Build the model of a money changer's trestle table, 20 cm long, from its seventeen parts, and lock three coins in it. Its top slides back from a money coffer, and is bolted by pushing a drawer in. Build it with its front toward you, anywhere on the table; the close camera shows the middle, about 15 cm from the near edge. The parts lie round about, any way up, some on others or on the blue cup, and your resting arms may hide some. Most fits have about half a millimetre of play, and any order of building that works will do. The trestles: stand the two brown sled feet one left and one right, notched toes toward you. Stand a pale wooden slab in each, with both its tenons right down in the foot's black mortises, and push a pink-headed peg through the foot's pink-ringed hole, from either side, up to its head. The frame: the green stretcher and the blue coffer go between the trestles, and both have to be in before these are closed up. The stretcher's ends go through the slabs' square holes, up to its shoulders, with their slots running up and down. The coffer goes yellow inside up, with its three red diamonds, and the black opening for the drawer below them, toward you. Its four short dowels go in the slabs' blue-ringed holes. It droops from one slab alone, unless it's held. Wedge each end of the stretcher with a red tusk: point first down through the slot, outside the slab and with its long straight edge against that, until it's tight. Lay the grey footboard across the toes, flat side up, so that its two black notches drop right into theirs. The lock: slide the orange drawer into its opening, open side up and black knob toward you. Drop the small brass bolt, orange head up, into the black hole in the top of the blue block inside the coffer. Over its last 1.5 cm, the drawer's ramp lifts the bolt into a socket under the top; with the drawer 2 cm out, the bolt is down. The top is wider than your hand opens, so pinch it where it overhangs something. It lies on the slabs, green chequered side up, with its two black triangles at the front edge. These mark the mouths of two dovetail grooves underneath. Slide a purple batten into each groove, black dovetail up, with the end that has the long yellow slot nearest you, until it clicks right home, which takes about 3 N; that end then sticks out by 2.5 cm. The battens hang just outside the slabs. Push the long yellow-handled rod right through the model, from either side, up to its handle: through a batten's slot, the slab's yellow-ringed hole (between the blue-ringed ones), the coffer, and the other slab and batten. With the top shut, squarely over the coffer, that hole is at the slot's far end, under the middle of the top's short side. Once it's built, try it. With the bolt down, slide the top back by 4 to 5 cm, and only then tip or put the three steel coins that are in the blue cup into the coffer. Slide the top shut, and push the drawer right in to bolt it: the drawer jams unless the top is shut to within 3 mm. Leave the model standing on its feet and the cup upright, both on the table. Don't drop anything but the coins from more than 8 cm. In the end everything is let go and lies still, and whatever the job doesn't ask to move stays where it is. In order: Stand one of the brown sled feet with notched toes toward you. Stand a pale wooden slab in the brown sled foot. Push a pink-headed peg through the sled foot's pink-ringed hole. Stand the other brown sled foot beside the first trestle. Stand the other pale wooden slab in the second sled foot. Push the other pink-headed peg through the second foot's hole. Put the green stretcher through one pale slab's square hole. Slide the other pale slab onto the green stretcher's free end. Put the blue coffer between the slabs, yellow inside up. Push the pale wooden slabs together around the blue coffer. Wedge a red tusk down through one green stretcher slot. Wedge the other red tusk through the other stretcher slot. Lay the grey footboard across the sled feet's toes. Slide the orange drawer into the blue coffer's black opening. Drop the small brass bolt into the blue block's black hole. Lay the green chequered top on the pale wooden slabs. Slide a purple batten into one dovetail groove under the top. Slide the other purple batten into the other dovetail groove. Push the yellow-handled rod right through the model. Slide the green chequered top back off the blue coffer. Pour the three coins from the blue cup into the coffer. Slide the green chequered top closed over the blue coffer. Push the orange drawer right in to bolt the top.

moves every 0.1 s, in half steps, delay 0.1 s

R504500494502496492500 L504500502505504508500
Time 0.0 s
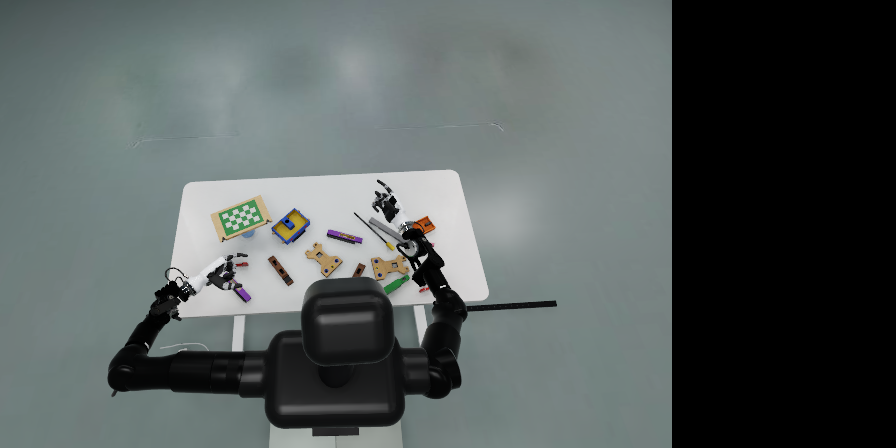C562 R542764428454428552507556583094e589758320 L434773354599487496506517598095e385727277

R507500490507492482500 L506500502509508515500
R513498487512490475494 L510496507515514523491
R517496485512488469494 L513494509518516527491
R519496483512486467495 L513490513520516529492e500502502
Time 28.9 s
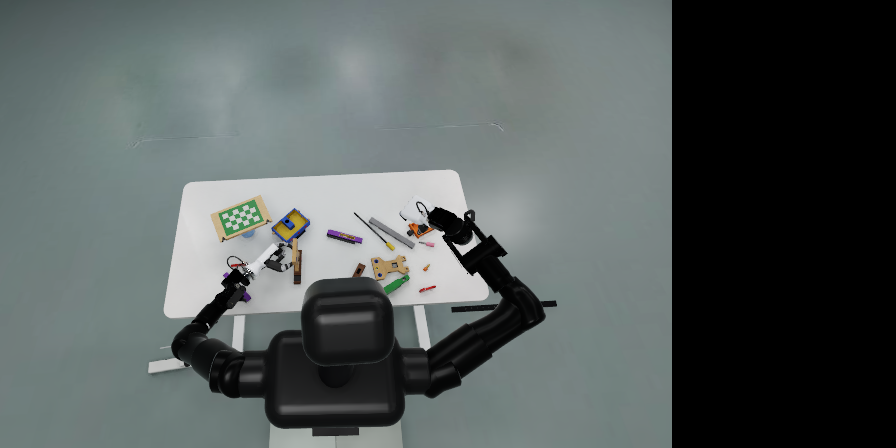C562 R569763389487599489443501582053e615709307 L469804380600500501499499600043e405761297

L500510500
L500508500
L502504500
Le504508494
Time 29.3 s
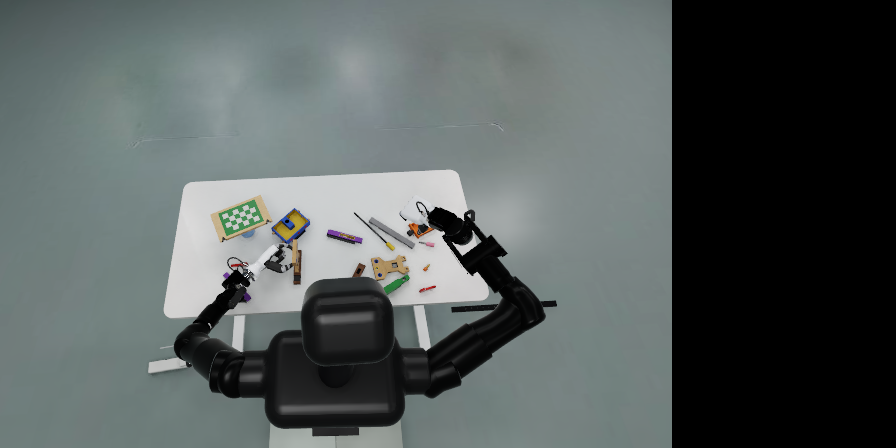C562 R569763389487599489443501582052e615709307 L469806380600500501499499600043e406762297

Le504508494
hold
hold
hold
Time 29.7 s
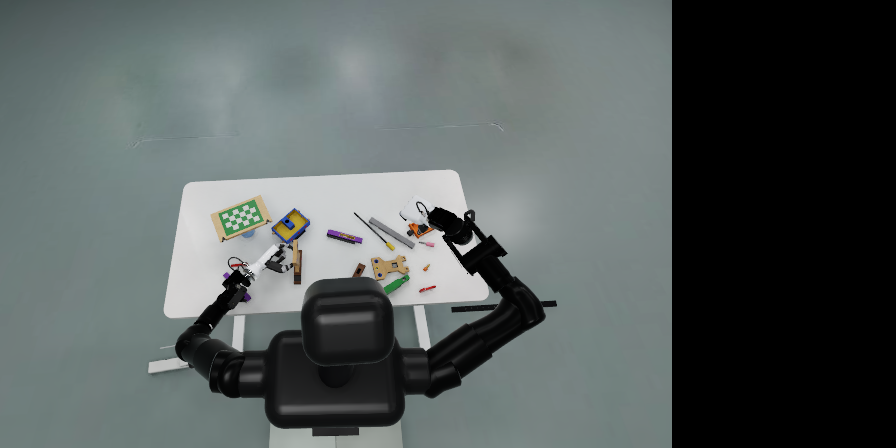C562 R569763389487599489443501582052e615709307 L469806380600500501499499600043e407762297

hold
L498498500
L500498502
L500498502500500500536
L500498502500500498536
L500498502500500498525
L500496502500500500506
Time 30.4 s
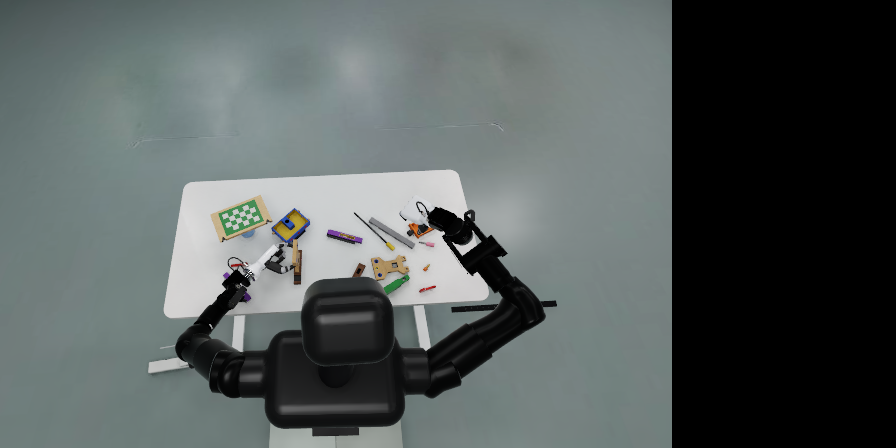C562 R569763389487599489443501582052e615709307 L469806379600499501499500600066e407762297

L500496502
L500496502
hold
hold
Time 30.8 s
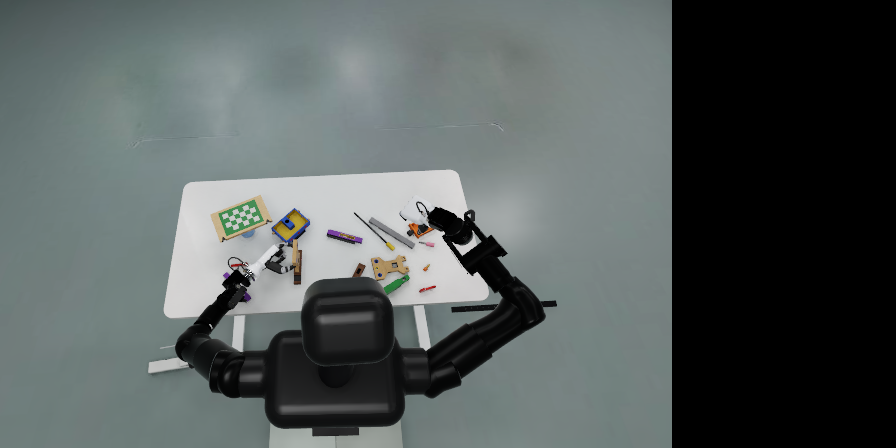C562 R569763389487599489443501582052e615709307 L469806380600499501499500600066e407762296

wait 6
L490498499
L480496499502498500500
L470478498512498507500
L464462496517500513500
L478436497523506519494
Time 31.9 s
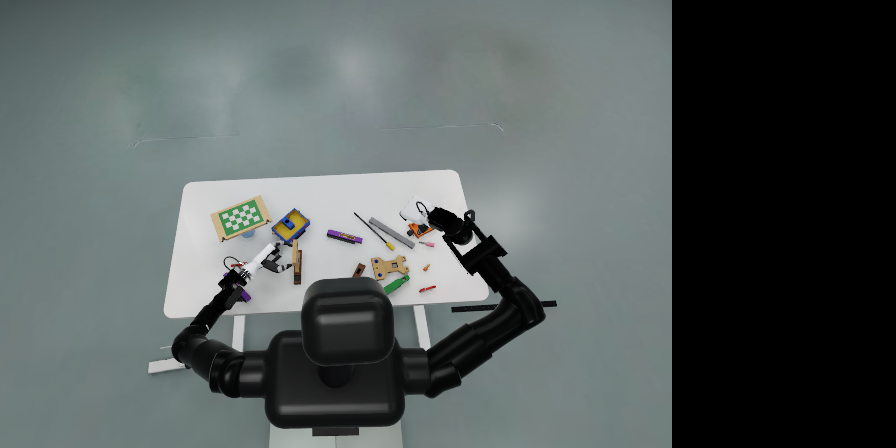C562 R569763389487599489443501582052e615709307 L465801380600503502499492600066e403759295

L494422498522510525494
L518416501520514529493
L530418504516518531494e473452510
L540430502514520531493e485458521
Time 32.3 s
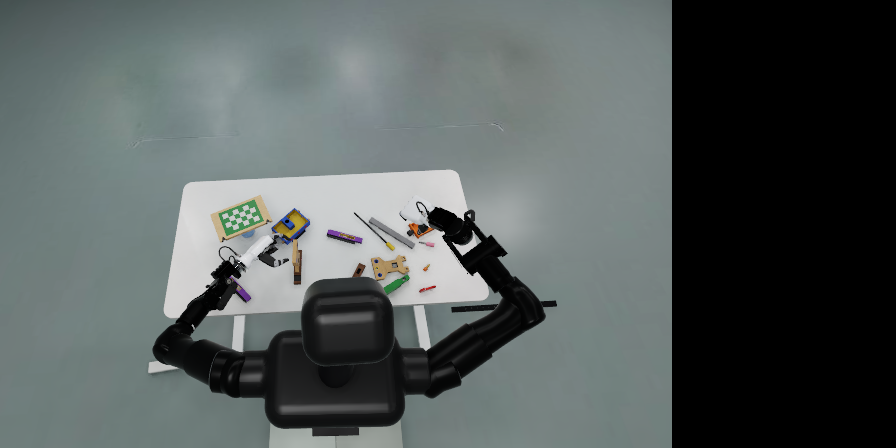C562 R569763389487599489443501582052e615709307 L467786380597523494511480597061e397750295

L546444499510520531495
L550460495510520533492
L550468495512520535495
L551484491510518535493
